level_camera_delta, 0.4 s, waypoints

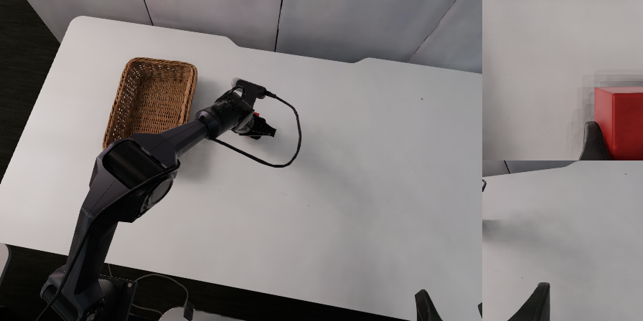R 326 551 -38, 4 51 86, 98 16 -14, 99. L 13 805 381, 11 95 30, 93 1 -36, 49. Camera 833, 0 94 33, 100 0 0

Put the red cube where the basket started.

R500500500 L500512500501500500485
